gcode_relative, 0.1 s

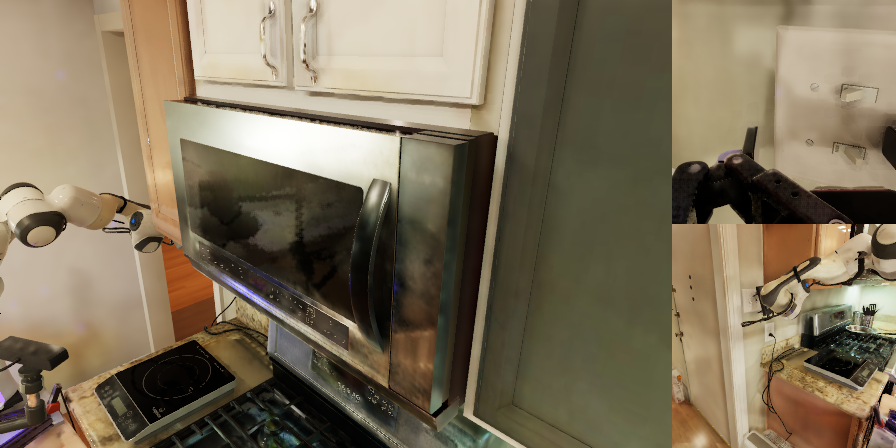R 795 -132 381, 94 -8 -34, 34 -1 94, 88. Camera -126 -1543 1008, 70 62 -35, 67 -74 0

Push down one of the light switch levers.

G91 G1 X-0.3 Y-1.9 Z-5.8 A0.0 B0.0 C-0.3 S88.0
